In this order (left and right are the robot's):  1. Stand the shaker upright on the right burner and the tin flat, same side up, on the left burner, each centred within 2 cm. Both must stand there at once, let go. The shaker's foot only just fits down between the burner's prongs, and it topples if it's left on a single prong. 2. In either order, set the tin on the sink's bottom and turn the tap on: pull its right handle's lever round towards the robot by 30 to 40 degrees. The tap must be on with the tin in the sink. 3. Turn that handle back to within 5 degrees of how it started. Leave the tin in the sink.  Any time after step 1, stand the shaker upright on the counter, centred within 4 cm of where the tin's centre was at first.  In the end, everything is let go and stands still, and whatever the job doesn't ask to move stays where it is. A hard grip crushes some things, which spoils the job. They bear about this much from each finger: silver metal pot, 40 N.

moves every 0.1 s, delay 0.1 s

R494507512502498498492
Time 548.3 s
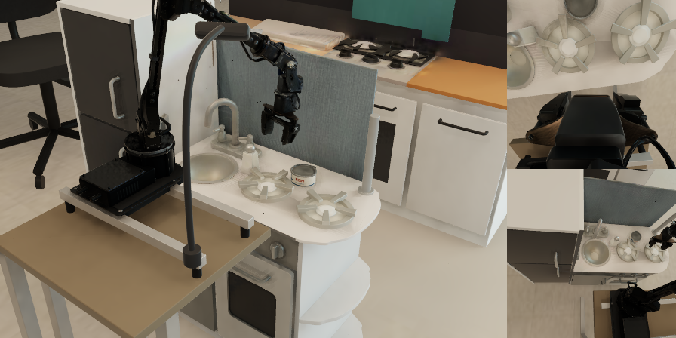C530 R513641526489599493432497573056

R489514523504495497492
R489511517502496500495
R489512518502495499500
R488516524504494497500
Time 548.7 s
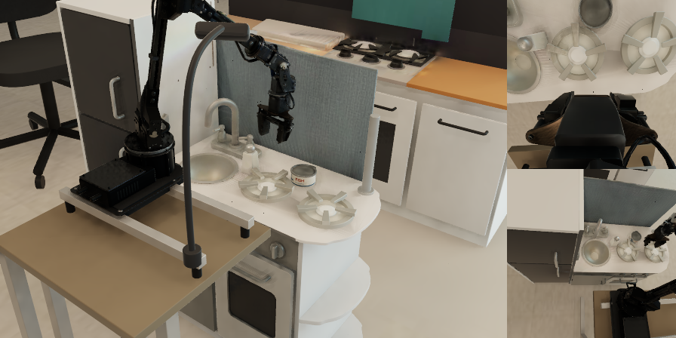C530 R511644532494600496428498569048

R485516526504494498500
R485517528503493498500
R485520529504493497500
R484518526503493498500
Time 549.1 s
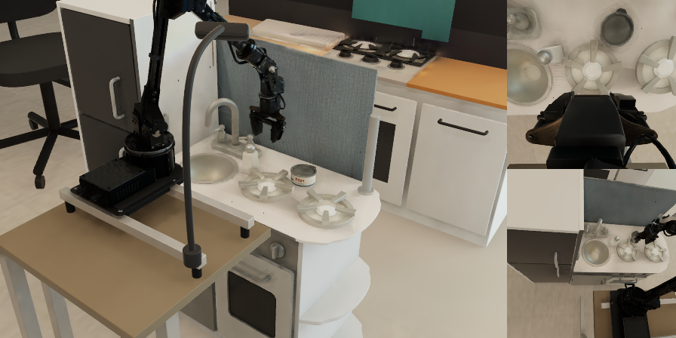C530 R507649543501600504422498563048

R484517525503493498500
R486517525503493497500
R486517522502494498500
R489512513501496500500
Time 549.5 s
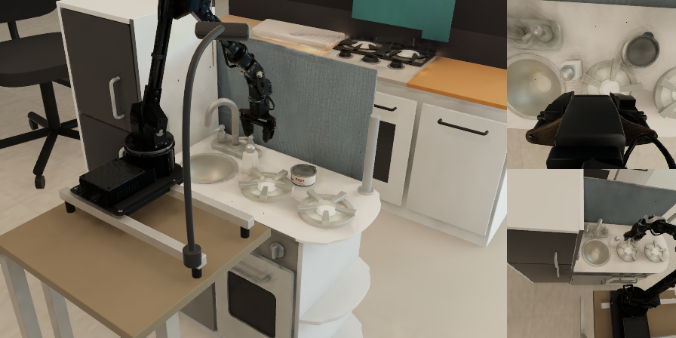C530 R502655554506599510417499556048

R491510510500497500500
R493510510501498499500
R493510510501497499500
R494509508
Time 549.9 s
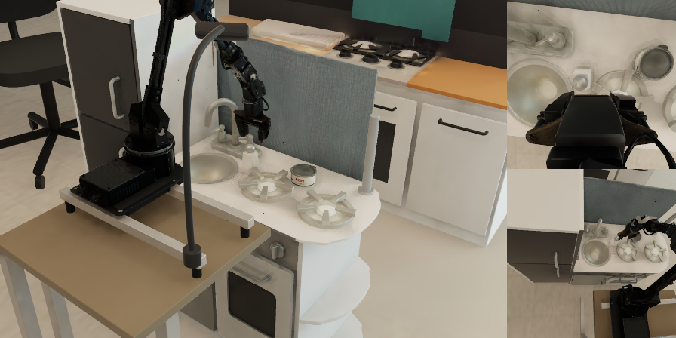C530 R500657559508599513414500552048

R495508506500499500500
R496507506500499500500
R497506506501499500500
R497505504
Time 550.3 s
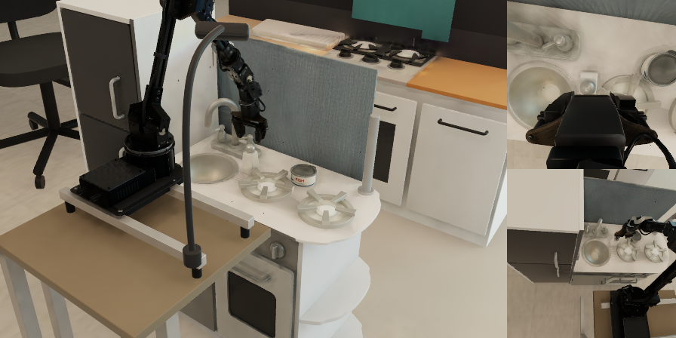C530 R498659562509599515414500550048

R498505503500499500500
R498506505500498499500
R498505503
R498504500
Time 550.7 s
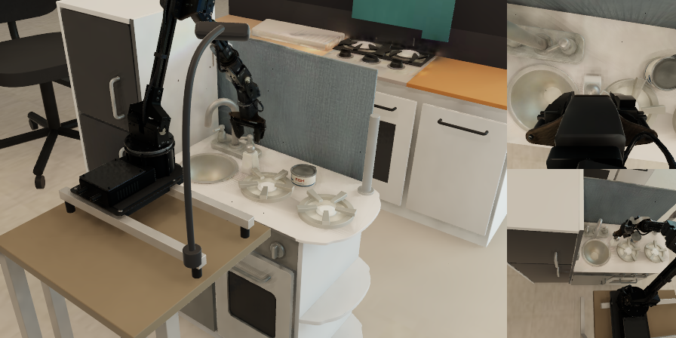C530 R497660563509598516413500549048

R500503499
R501503499
R500504499
R500503499
R500503499
R500503499
R500503499
R500503499
R500503499
hold
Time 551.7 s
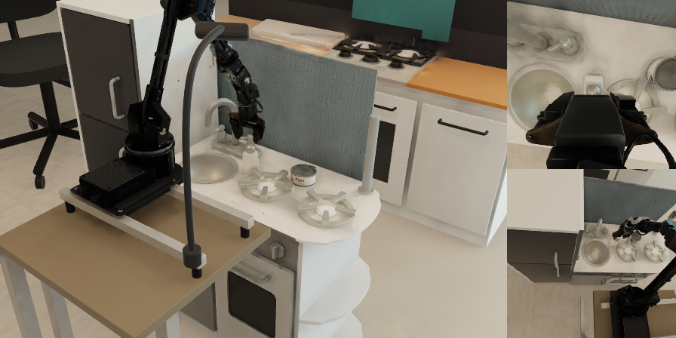C530 R497661564509598516413500549048

hold
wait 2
R501510501
R502518502
R501520500
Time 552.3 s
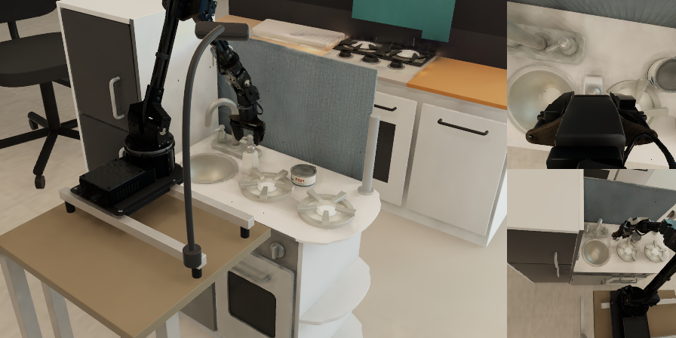C530 R497663564509598516413501549048

R501512500500499500500
R501509500
R501509502
R501510501
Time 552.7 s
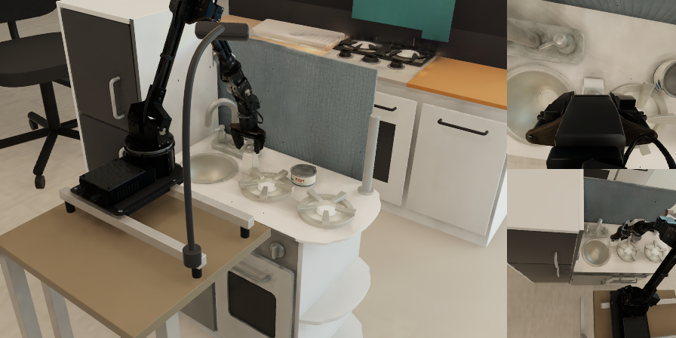C530 R497669564510598516412501548048

R501509501
R501507501
R501507500
R501507501
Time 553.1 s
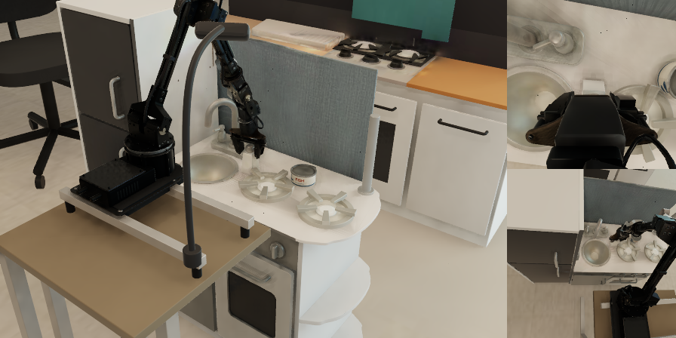C530 R497672564509598516412501548048

R501506501
R501503500500501500460
R501501500500501500460
R501500500500501500466
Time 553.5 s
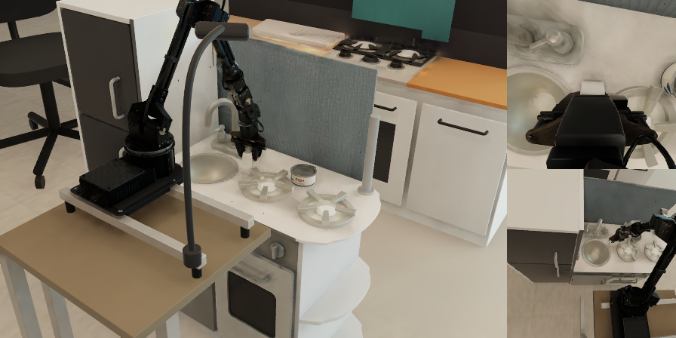C530 R497674564509598515412501548032

R501499500500500500471
R501500500500500500471
R501500500501500500471
hold
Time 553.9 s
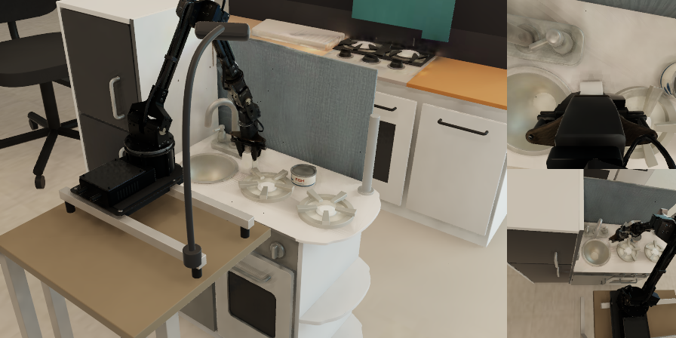C530 R497674564509598516412501547030

hold
hold
hold
R500484499499501501490
R501468498499502502490
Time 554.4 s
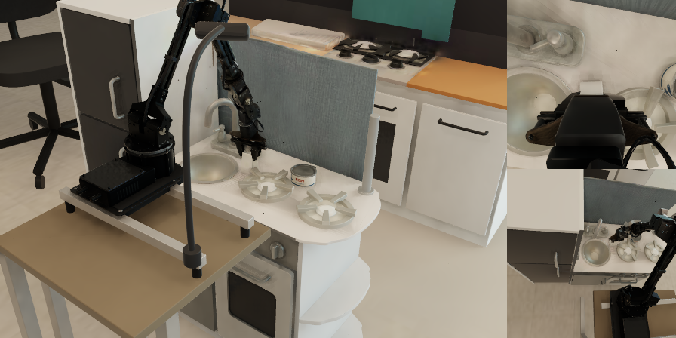C530 R497674564508598516412500548030

R513461490500502503490
R525461483501503503490
R531477474501505503490
R532489472501504502490
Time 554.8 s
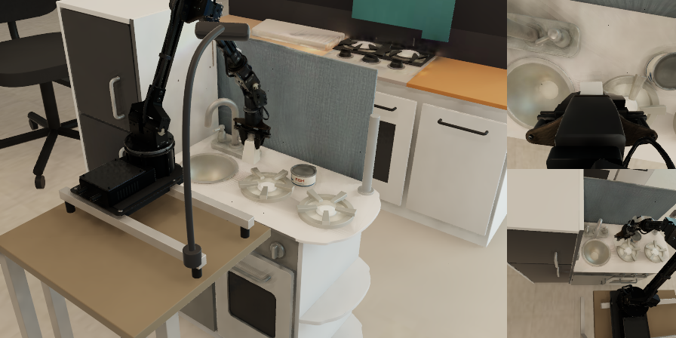C530 R501663560502599513412496548030

R526497473500504502490
R527498473500504502490
R527498471499504504490
R526499472499504504490
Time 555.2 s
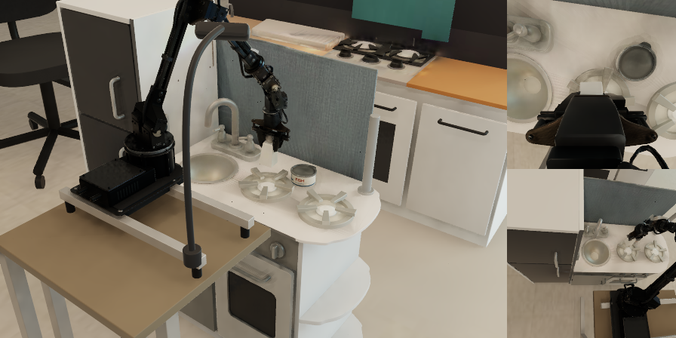C530 R511660550500599513413494549030

R526501472499503503490
R526501471499502503490
R525500471499502503490
R525500470499503503490
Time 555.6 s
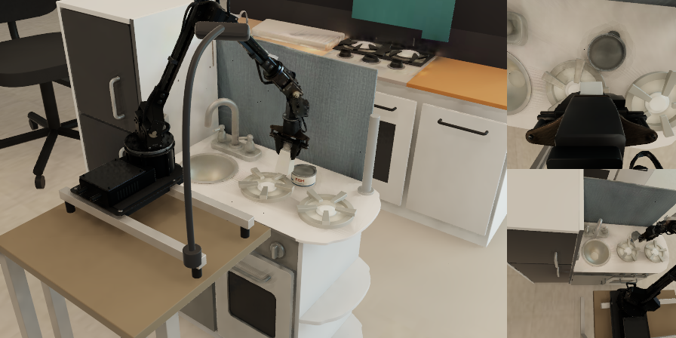C530 R521660541496599512415490551030

R525500470498503503490
R524500471498503503490
R524501471499502503490
R523501471499502502490
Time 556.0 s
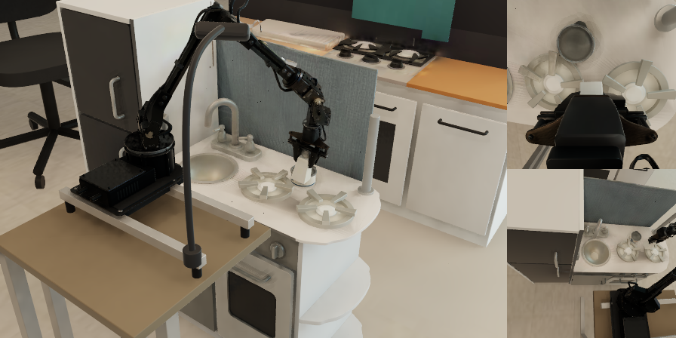C530 R532660530491599512417486554030

R521502473498502502490
R513501481
R510503485499501502490
R509504486
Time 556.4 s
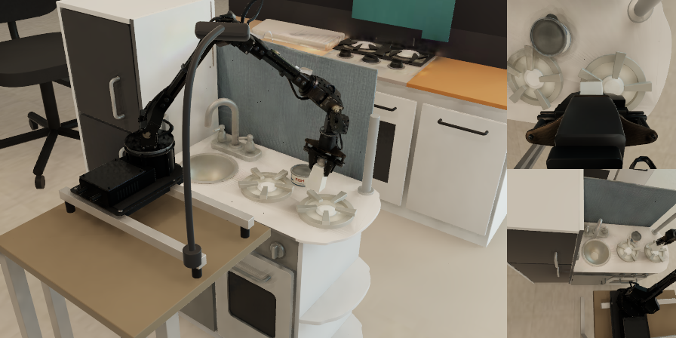C530 R538661523490599511418485555030

R510504486499501502490
R507503488
R504502492
R502502493
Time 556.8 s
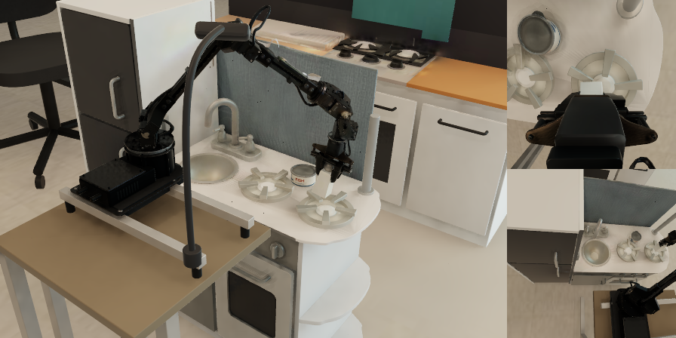C530 R542662520488599511419484556030

R503503493498500502490
R503505493
R502505493
R501504495
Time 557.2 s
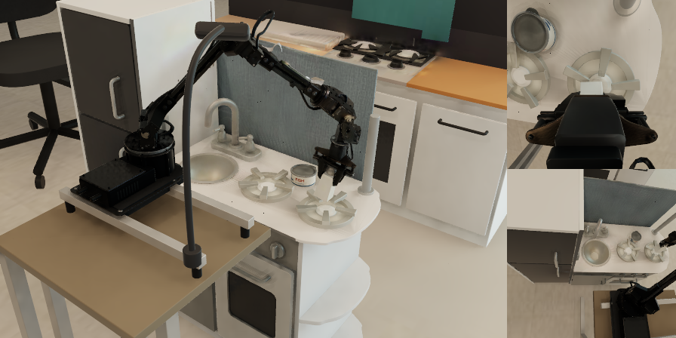C530 R543664519486599510419483556030

R501504496499501501490
R502502496
R501501496
R501499496
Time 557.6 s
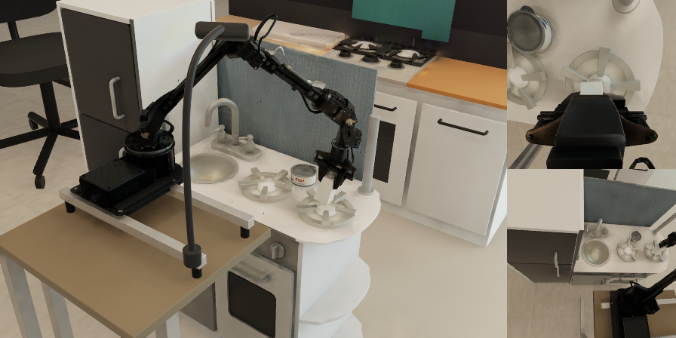C530 R543666518486598510419482556030

R501498497
R500499497
R500499497
R500499497
R501499497
R500499497
R500499497
R500499497
R500499497
R500498497
R500499497
R500499497
R500499497
R500499497
R500499497
R500499497
R500499497
R501499497
R500499498
hold
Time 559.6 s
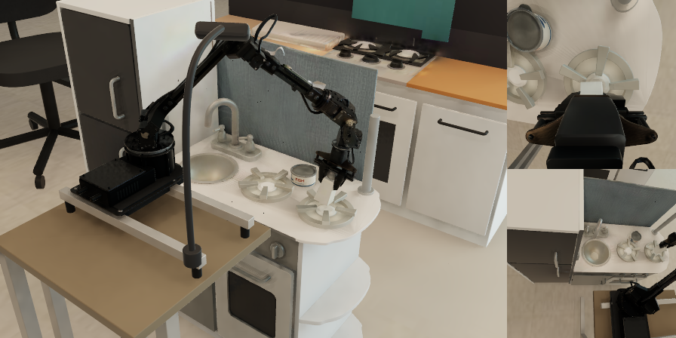C530 R543666518486598510419483557030

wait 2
R501503499
R500508499
R501511499
R501512499
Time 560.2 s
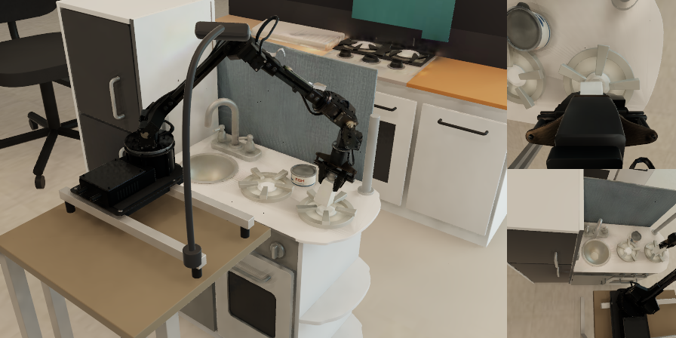C530 R543667518484598510420482557030

R503507500
R505504501
R505504501
R506504502
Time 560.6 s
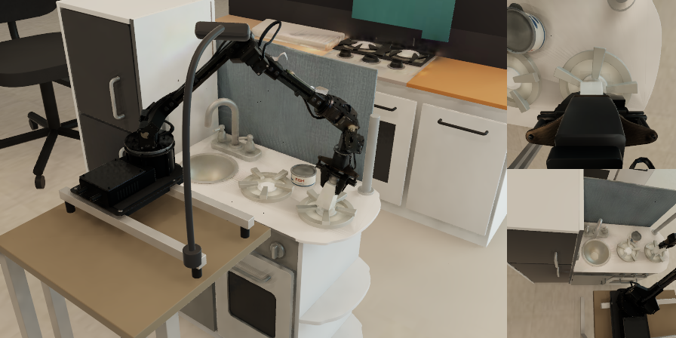C530 R544669518486598510420483557030

R504506501
R503506502
R501503502501500498490
R500499501502500494490
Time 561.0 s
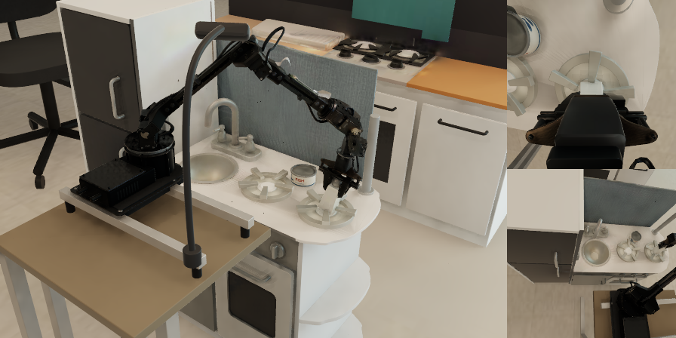C530 R546671518485598510420482557030

R499498501502501492490
R499499500502501491490
R498499499502500491490
R498498500502500491490
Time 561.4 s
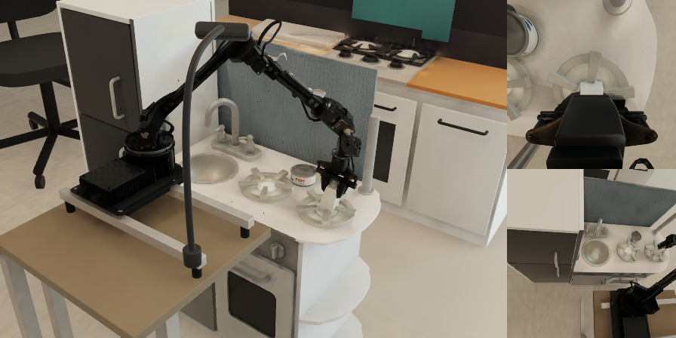C530 R545671518494599511418489556030

R497499499501501491490
R497499499501501492490
R497499499502501492490
R496499499502501492490
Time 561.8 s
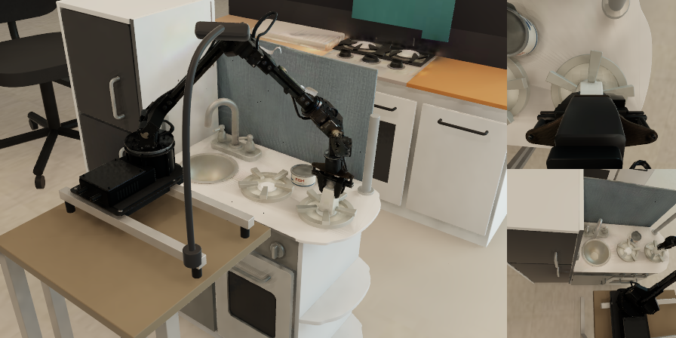C530 R544672518506599513417498556030

R497499499501501496490
R498500499
hold
hold
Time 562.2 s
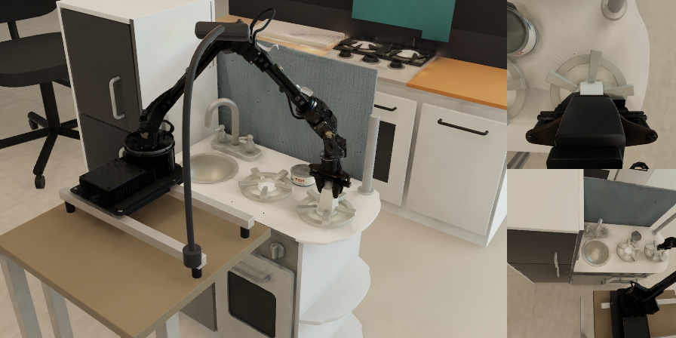C530 R543672517511598514417501556030

R499500500501501499519
R499500500501500499519
R499499500500500500516
hold
hold
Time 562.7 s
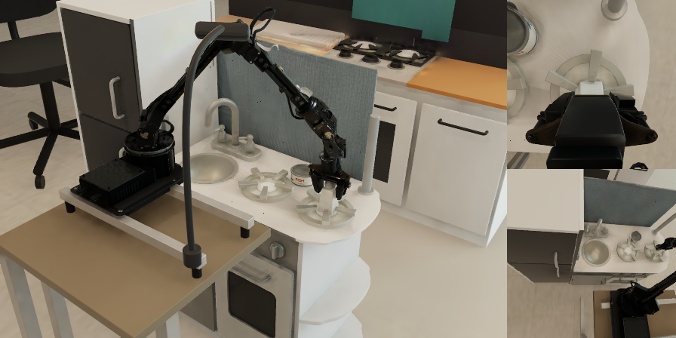C530 R543672517511598514417501556048

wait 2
R497486497499507501508
R495473495499513503508
R495465500499514502500
R495465506498515501500
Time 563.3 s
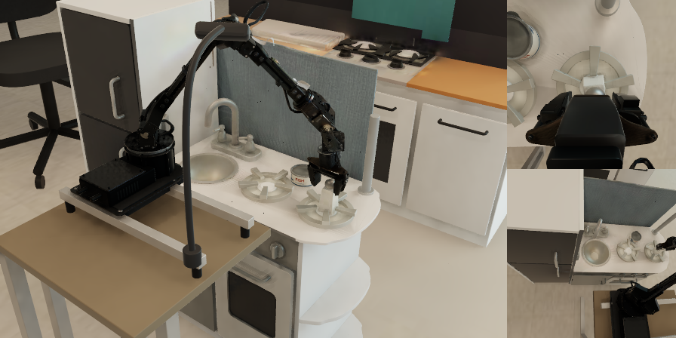C530 R541666516509599513426499567055

R491475516498515502500
R488482524498514501500
R484491533498512501500
R483495538499512501500
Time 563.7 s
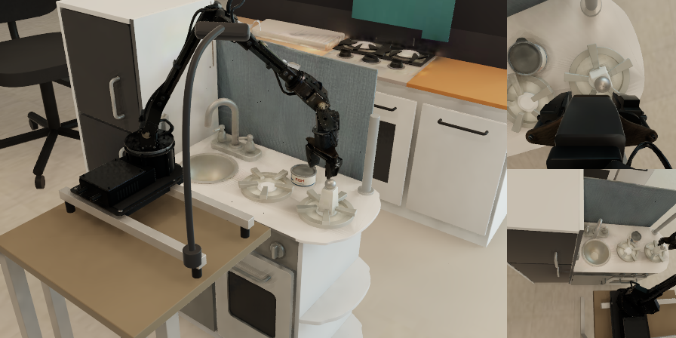C530 R538657520509599508447498585055

R488498528499506501500
R487498527499506501500
R484499531499512502500
R487498526499506501500
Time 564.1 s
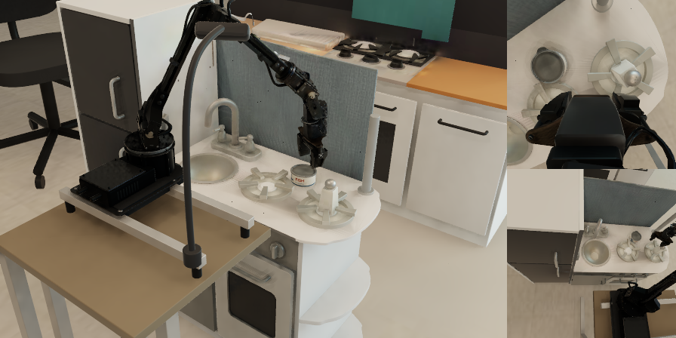C530 R532657530507600505465497594055

R486503527498506501500
R483509529498512503500
R487508523498506503500
R490510524499506501500
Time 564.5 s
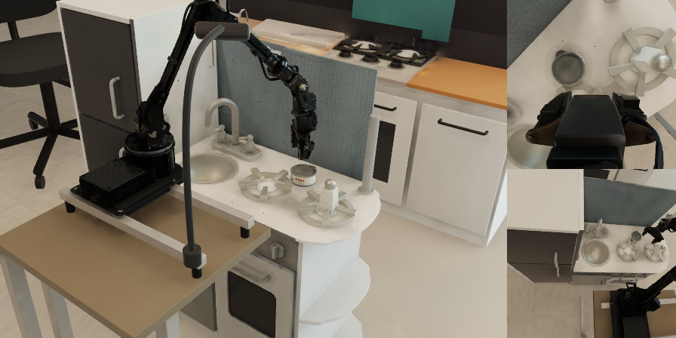C530 R527657540506600504480498598055

R491515525499512501500
R492514520499507501500
R494513518500503500500
R496514514499505500500
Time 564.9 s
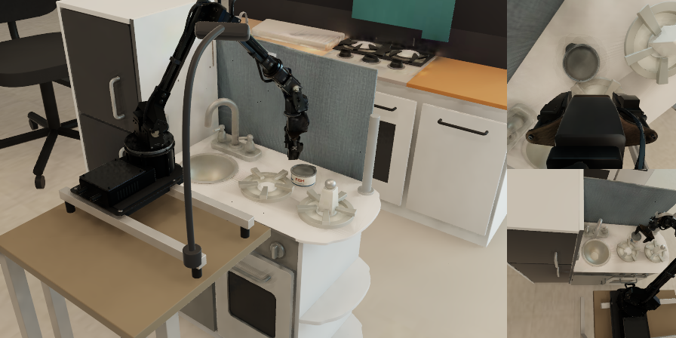C530 R523662547503600502494498600055

R495514512499505501500
R495513511499504501500
R497508508
R498506507500501500500
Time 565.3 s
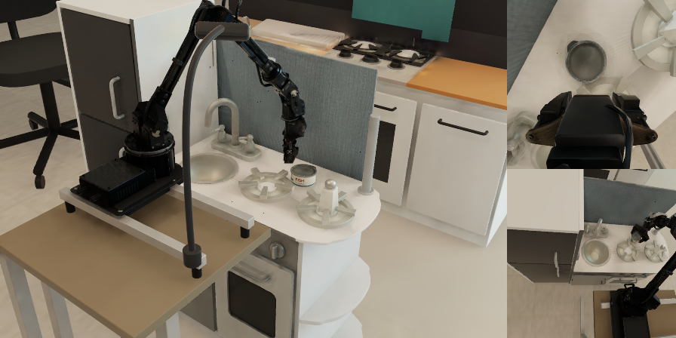C530 R521666550501600500503500600055

R499507507
R498508507500502500500
R498508507
R498507508500501500500
